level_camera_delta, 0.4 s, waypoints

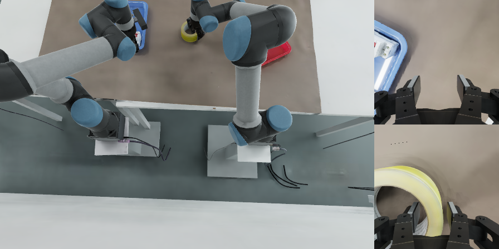R 65 1064 799, 0 100 0, 71 0 -71, 35. L -249 907 619, 0 100 0, 46 0 -89, 45. Camera 1098, 1 97 24, 100 -1 0

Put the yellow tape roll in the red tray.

R501497498500500500465 L500500500500500500501
